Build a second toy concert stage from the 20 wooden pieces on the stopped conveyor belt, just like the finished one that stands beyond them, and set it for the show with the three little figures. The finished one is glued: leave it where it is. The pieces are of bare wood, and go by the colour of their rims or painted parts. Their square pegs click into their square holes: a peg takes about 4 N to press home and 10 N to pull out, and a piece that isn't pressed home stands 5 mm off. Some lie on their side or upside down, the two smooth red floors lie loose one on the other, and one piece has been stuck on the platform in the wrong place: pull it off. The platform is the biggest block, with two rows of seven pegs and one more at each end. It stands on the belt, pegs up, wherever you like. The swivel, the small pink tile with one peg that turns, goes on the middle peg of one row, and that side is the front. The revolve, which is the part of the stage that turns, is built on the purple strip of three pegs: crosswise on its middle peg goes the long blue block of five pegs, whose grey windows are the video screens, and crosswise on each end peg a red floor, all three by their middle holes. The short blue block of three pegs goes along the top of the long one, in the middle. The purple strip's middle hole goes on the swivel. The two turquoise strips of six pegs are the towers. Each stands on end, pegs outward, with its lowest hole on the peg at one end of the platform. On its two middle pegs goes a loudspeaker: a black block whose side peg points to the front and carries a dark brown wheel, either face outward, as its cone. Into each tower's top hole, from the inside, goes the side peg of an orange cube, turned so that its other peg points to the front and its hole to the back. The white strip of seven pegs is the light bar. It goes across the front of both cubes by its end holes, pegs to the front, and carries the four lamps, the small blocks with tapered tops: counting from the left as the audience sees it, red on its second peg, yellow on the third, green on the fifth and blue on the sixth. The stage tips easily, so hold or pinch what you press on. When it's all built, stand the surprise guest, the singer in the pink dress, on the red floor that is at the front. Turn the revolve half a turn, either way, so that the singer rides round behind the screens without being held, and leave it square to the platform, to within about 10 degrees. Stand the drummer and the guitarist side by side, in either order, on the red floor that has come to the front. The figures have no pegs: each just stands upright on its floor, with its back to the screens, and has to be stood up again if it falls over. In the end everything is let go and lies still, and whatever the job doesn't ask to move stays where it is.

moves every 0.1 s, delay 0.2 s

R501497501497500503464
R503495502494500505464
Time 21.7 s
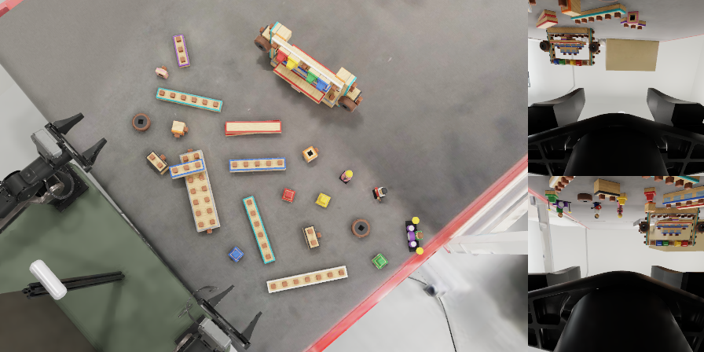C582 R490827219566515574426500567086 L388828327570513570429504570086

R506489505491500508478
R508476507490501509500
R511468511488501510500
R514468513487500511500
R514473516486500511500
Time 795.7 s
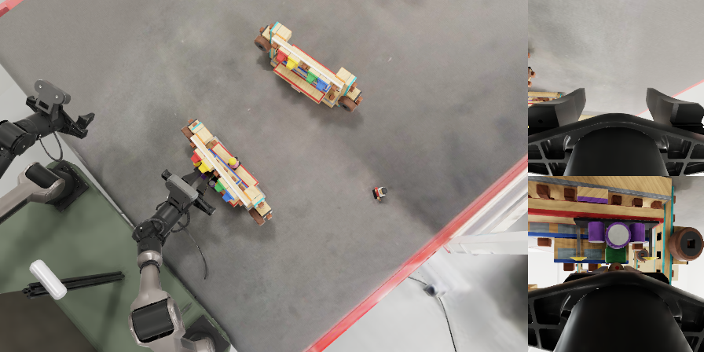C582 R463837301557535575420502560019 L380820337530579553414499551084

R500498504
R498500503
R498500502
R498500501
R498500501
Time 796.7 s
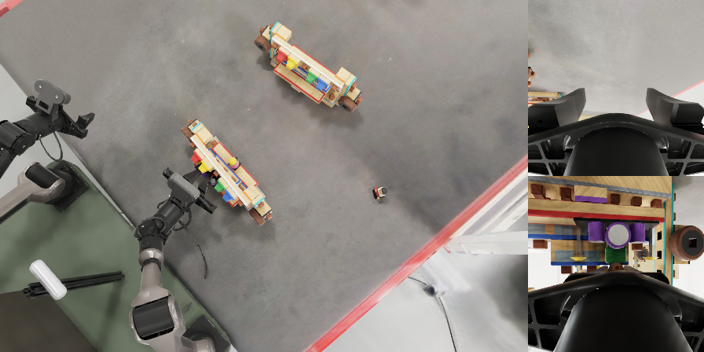C582 R464838302557534575420500560019 L380820337530579553414499551084

R498500500
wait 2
R500500500500500501515
R501501499500500500515
R501500499500500500509
hold
R497497493
R492494486
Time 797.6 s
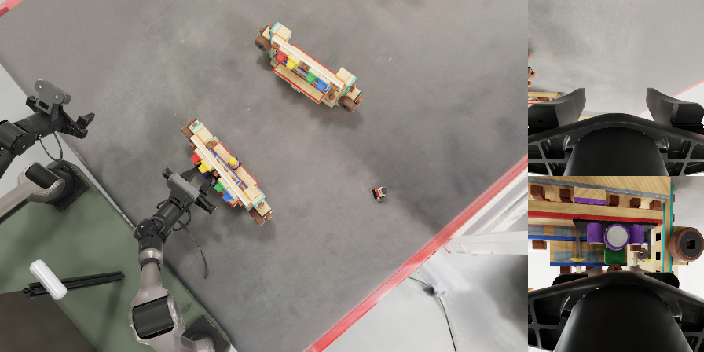C582 R463838302556534575420500560033 L380820337530579553414499551084

R485487478501501501500
R481477472503501501500
R487479478
R488466496508497503500
R488452512514494505500
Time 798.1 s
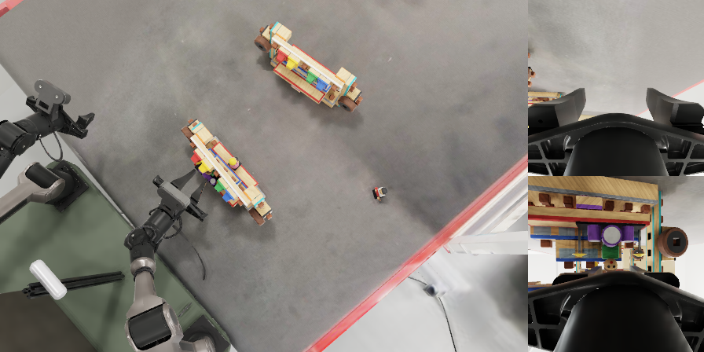C582 R456834295555534577419498559033 L380820337530579553414499551084

R485438523519490506500
R483431529521488507500
R487430531521487506500
R491429531521487505500
R500428531519487503500
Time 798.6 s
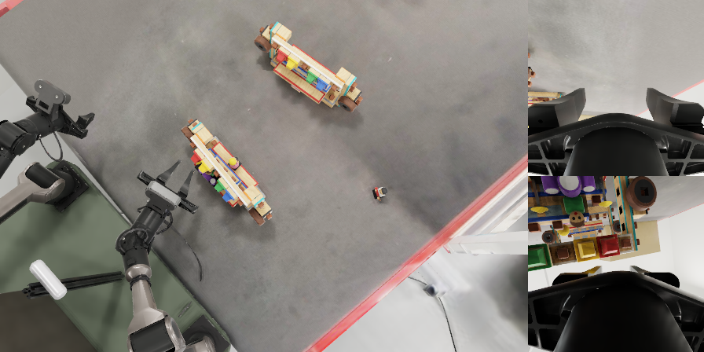C582 R450815303543520588414479547033 L380820337530579553414499551084

R506426531519487501500
R520429529516489498500
R531433528514491496500
R537449521509495494500
R539464516505497494500
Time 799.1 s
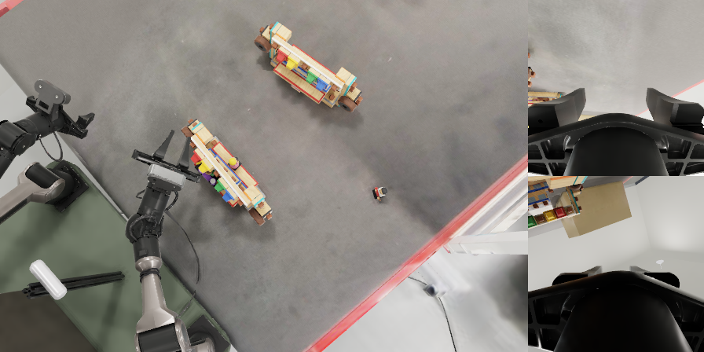C582 R453789318529500596409468527033 L380820337530579553414499551084

R539475513502499494500
R529482508502500496500
R532485504501501496500
R537487503500502496500
R546486503500504496500
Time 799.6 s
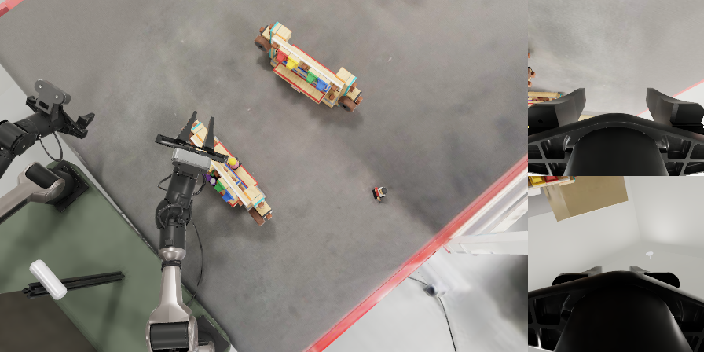C582 R467782325526495597406475524033 L380820337530579553414499551084

R535486500501504498500
R535488497501504498500
R539490496500504497500
R547491495500505497500
R536489494501505498500
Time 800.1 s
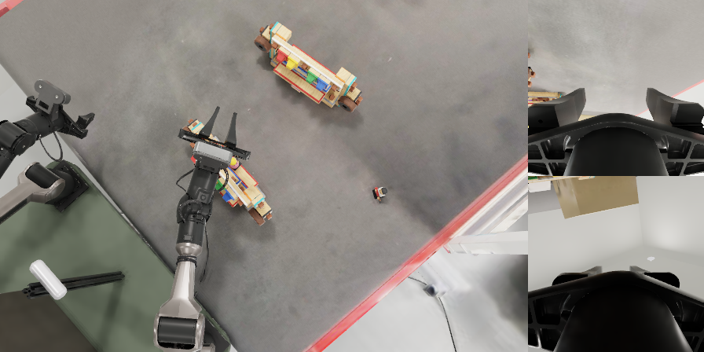C582 R481783327528498596406482528033 L380820337530579553414499551084

R536490492501505499500
R538491491500506498500
R546492490500507498500
R535489491502506499500
R535490489502506499500
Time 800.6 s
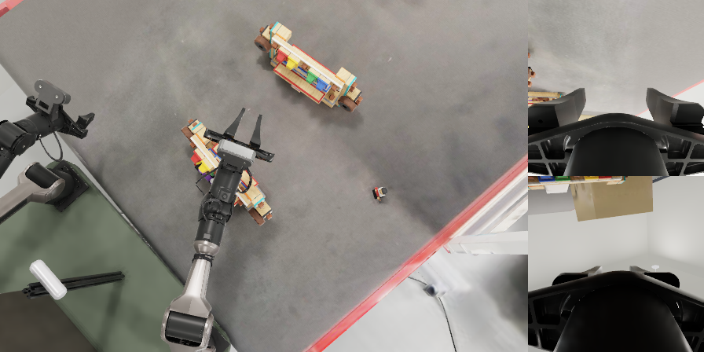C582 R495787326534503594407489534033 L380820337530579553414499551084

R538491487502507499500
R545493484501508499500
R535489487503506500500
R535487485504507501500
R538487483505508501500
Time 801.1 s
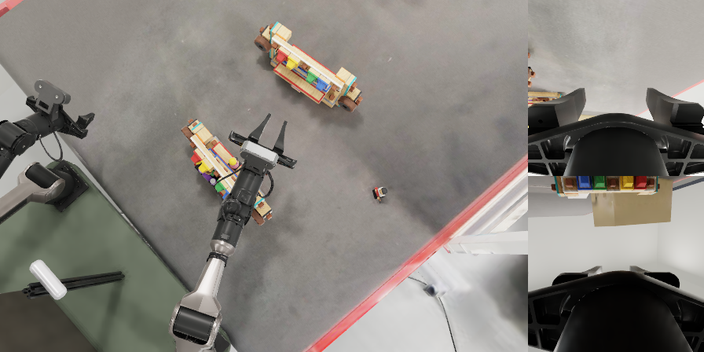C582 R509792324540508591409494540033 L380820337530579553414499551084

R545488480505510500500
R534485484505508500500
R534486483506509500500
R537487480506509500500
R544489477506511500500
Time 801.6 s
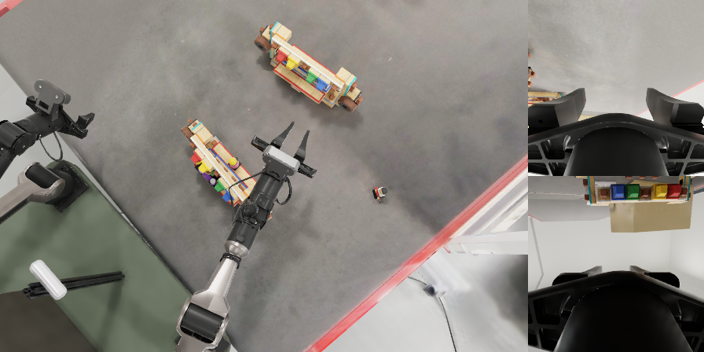C582 R521796320547511588412495547033 L380820337530579553414499551084

R535485480507509500500
R534486479506509500500
R536488477506510500500
R541491474506511500500
R532488478506509499500
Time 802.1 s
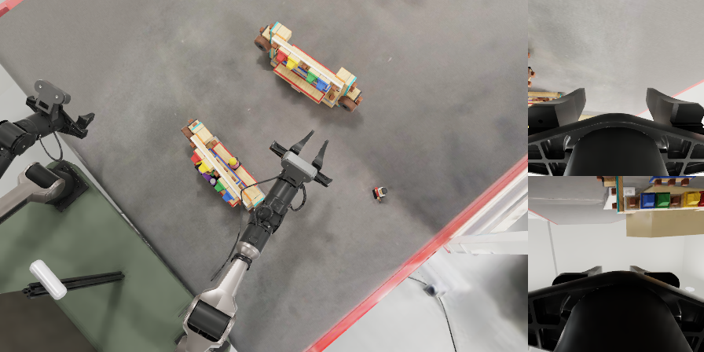C582 R534801315554513583417495555033 L380820337530579553414499551084

R532490477506509499500
R534493475506510499500
R539496472505511499500
R530491476505509499500
R529493476505509499500
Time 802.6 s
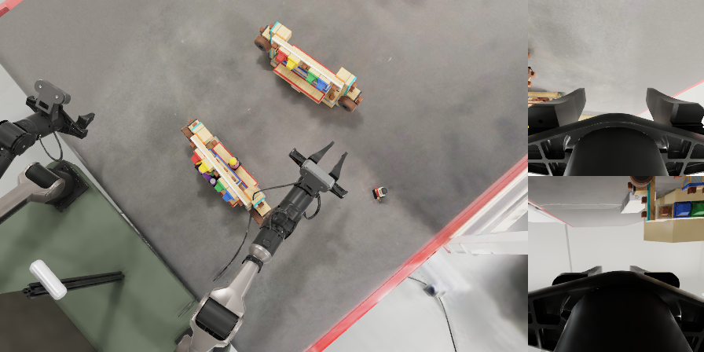C582 R547807309562515577423495563033 L380820337530579553414499551084

R531495474505510499500
R536500471505511499500
R528494476505509499500
R527496476505509499500
R527498475505509499500
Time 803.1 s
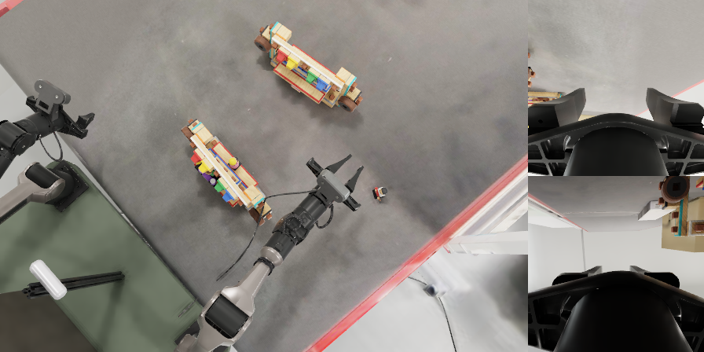C582 R557815302568519571428497570033 L380820337530579553414499551084

R532503471504511499500
R525497476505509498500
R524499477504509498500
R524502477504508498500
R527507475503509498500
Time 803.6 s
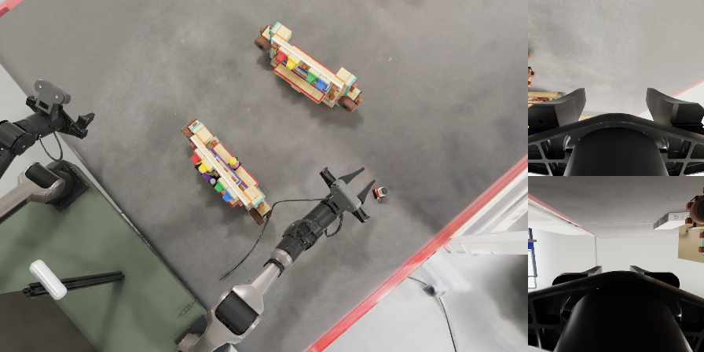C582 R565825296573522565434498575033 L380820337530579553414499551084

R522500479504508498500
R518501482504507498500
R516502484504507498500
R517503484504507498500
R516501484504507498500
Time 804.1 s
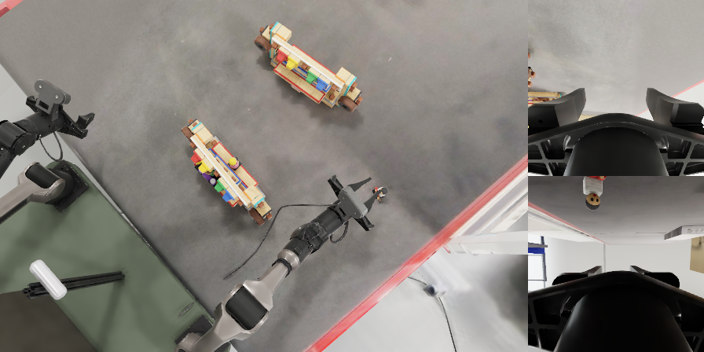C582 R571836291576526560438499578033 L380820337530579553414499551084

R514491486505506497500
R512487488505505497500
R512485490506505496500
R511485491506505496500
R511483492506505496500
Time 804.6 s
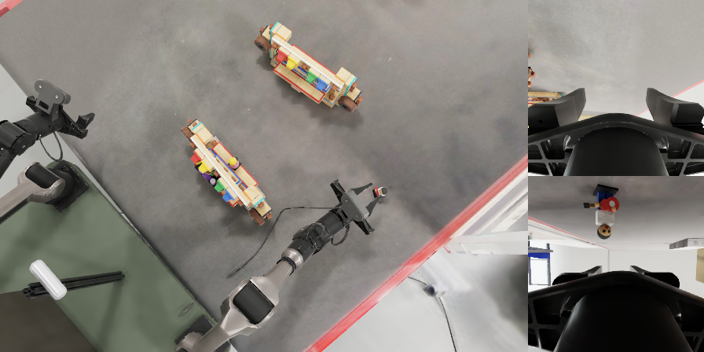C582 R573845289576529557440500580033 L380820337530579553414499551084

R511481492506504496500
R511479492506504496500
R511478492506505496500
R511477493506505496500
R511474493507505495500
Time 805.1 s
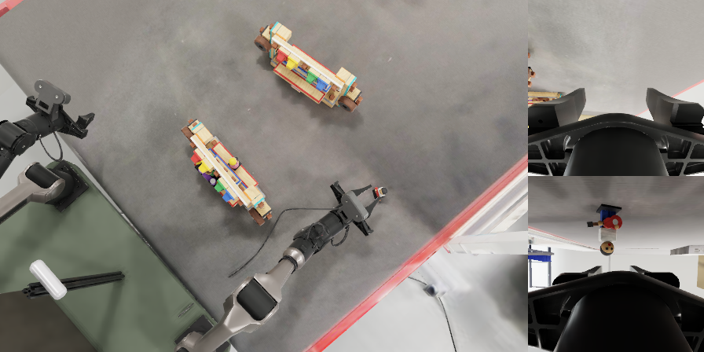C582 R574851288576531556440501580033 L380820337530579553414499551084

R511471493507504495500
R510469493507504495500
R510468493507504495500
R510468494507504495500
R510468494507504495500
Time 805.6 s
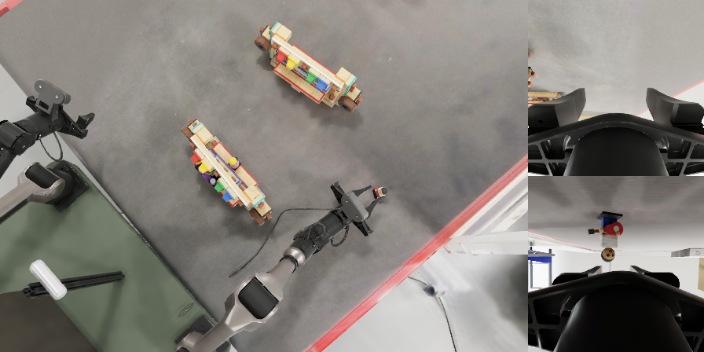C582 R574852288576532556441502580033 L380820337530579553414499551084

R508471494507504496500
R506477495505503497500
R503485497503502498500
R501494499
hold
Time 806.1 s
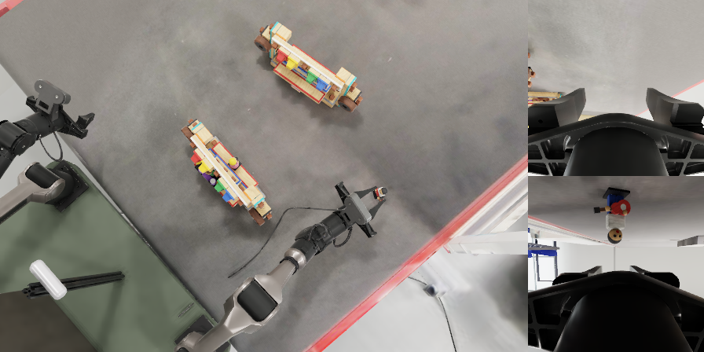C582 R577845287580525555444499583033 L380820337530579553414499551084

hold
hold
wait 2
R498505502500502500500
R497509504500506501500
R501517506500507501500
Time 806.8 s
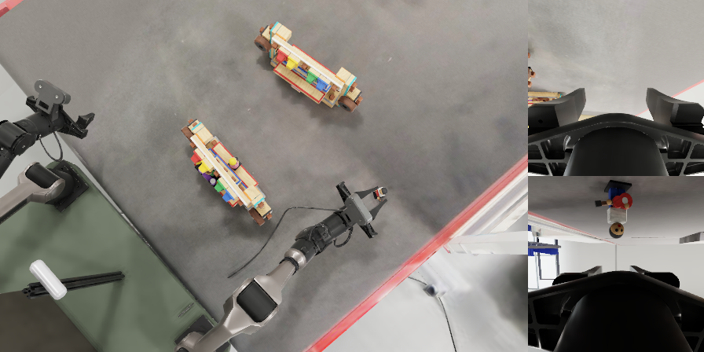C582 R577844286580525554445499583033 L380820337530579553414499551084

R503526509499506501500
R505530509498504501500
R506527508
R506521507
R506515506
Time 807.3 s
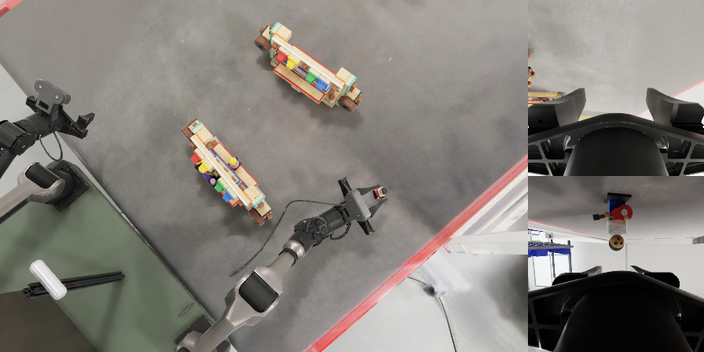C582 R579851288585525547452498588033 L380820337530579553414499551084

R505513505
R504511504
R504511503
R505512503
R505513503
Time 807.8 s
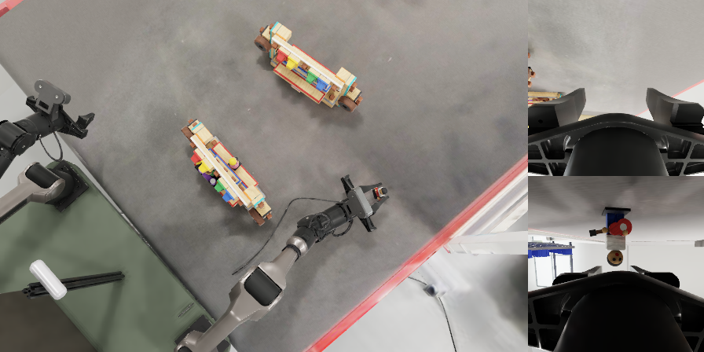C582 R581854290585524547452498588033 L380820337530579553414499551084

R504513503
R502511502
R500509502
R500507501
R499507501
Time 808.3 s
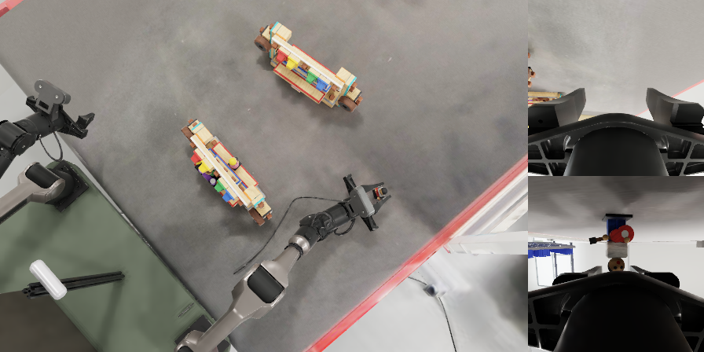C582 R583856291585524546453498588033 L380820337530579553414499551084

R499507501
R499507502
R499506501
R499505501
R499502501
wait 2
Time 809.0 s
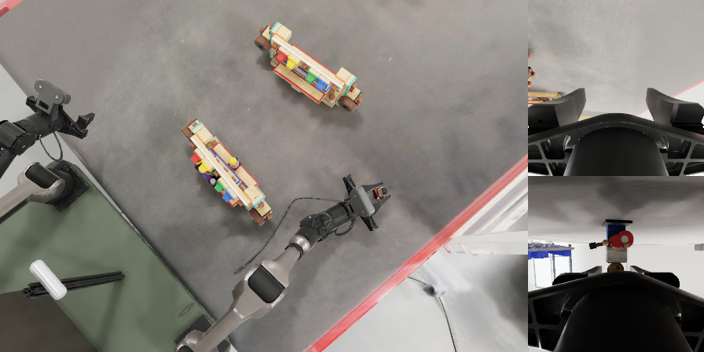C582 R582857291585525547452499588033 L380820337530579553414499551084

hold
R500500500500500500495
R500500500500500500495
R500500500500500500492
R500500500500500500492
R500500500500500500492
R500500500500500500492
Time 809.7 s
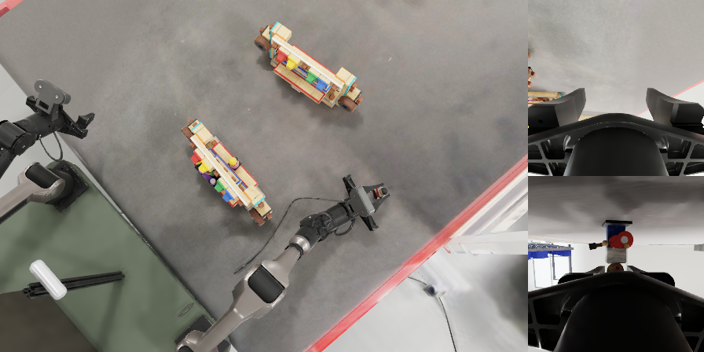C582 R582857291585525547452499588023 L380820337530579553414499551084

R500501500500500500492
R500501500500500500492
R500500500500500500495
R500500500500500500506
hold
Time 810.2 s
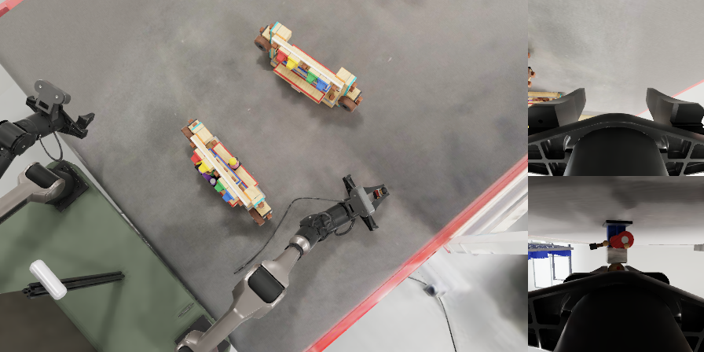C582 R582857291585525547452499588019 L380820337530579553414499551084

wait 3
R499493500
R499486500
R497471499501500500500
R497457497503501499500
R493440495507501498500
R489432494510502497500
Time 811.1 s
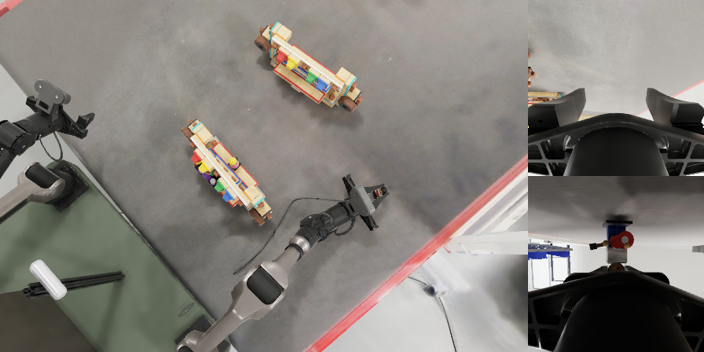C582 R582852291584526547451500587019 L380820337530579553414499551084

R482430497511501496500
R477431500512500496500
R470435506512498496500
R465437509512497497500
R461440511513497497500
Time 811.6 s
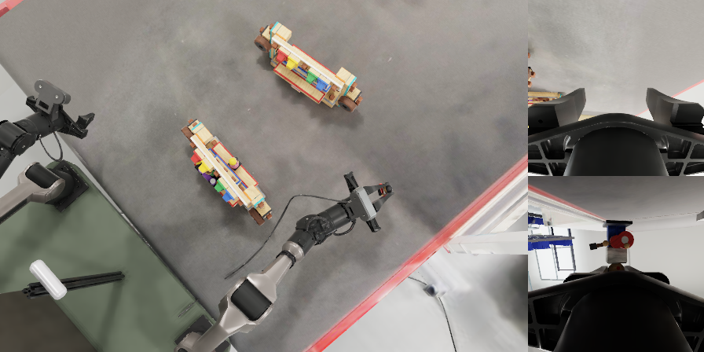C582 R577825290586515549452490587019 L380820337530579553414499551084

R459443512513496497500
R455448513512495498500
R452452514512495498500
R449457514512494499500
R447460514511493499500
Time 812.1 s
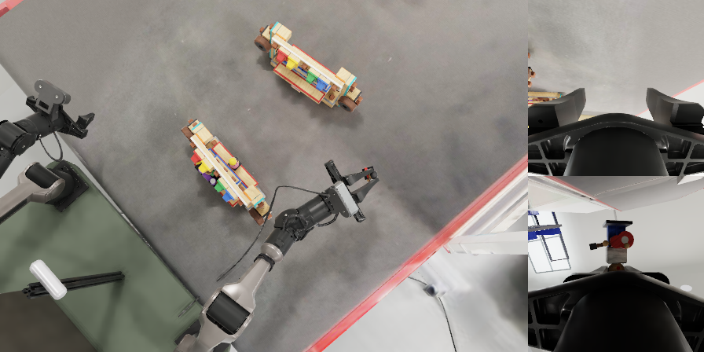C582 R561802296583503556446478581019 L380820337530579553414499551084

R451468512509493500500
R455475511508494501500
R459481510507494501500
R460485508506494502500
R459488508505494502500
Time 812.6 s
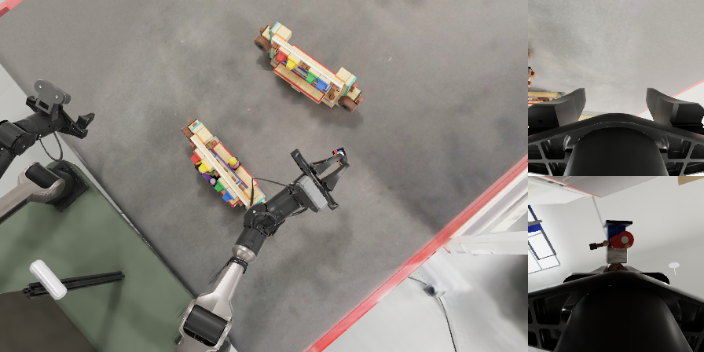C582 R541786301578493563439467572019 L380820337530579553414499551084

R458489508505494502500
R457492507504494502500
R455494506503493502500
R455496506503493502500
R455500504502493502500
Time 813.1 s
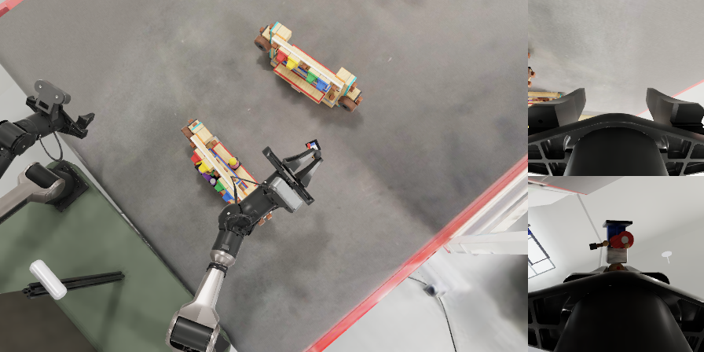C582 R524779302573489567435458564019 L380820337530579553414499551084

R454503503501493502500
R454506502500493502500
R454509502499492502500
R453513502497491501500
R453516503496491501500
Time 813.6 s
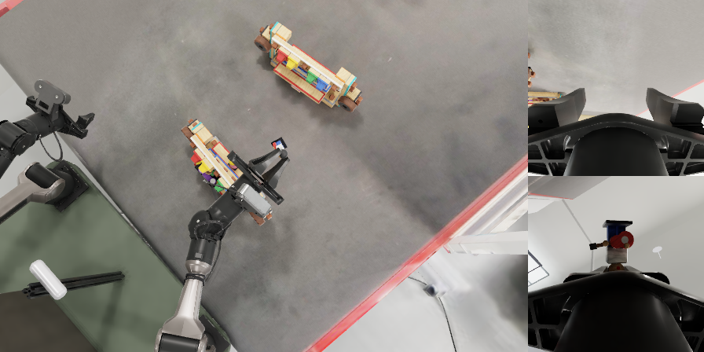C582 R506775300568487572432452556019 L380820337530579553414499551084

R453521504494489500500
R454524505493488499500
R453526505492488498500
R454530503491488497500
R455533501490488497500
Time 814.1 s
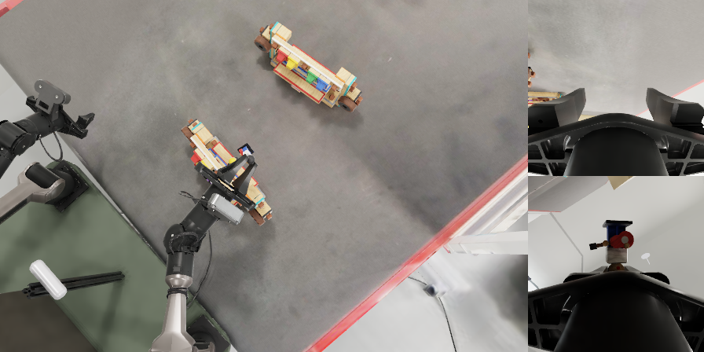C582 R488778298559490580427452548019 L380820337530579553414499551084

R457535500490488497500
R460538498489489496500
R463542496488490495500
R465545495488490495500
R471548493487491494500
